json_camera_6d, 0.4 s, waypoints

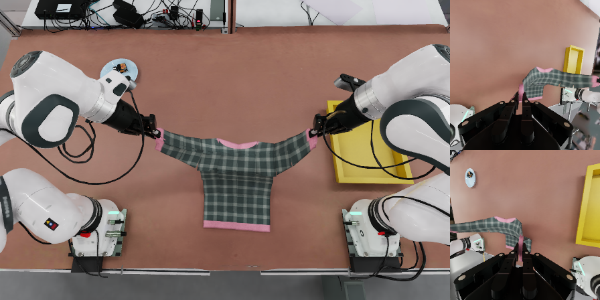R 270 -49 749, -41 33 85, 91 15 38, 11. L -211 -48 747, 45 31 84, 89 -18 -41, 11. Camera 1038, -1 -36 -93
{"right": {"position": [0.270, -0.049, 0.749], "rotation": [0.001, -0.930, 0.366, 0.914, 0.150, 0.378], "gripper": 0.011}, "left": {"position": [-0.211, -0.048, 0.747], "rotation": [-0.021, -0.934, 0.358, 0.894, -0.178, -0.412], "gripper": 0.011}}

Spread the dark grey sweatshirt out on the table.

{"right": {"position": [0.269, -0.085, 0.813], "rotation": [-0.008, -0.933, 0.360, 0.915, 0.139, 0.380], "gripper": 0.000}, "left": {"position": [-0.208, -0.080, 0.814], "rotation": [-0.004, -0.936, 0.352, 0.904, -0.153, -0.398], "gripper": 0.000}}
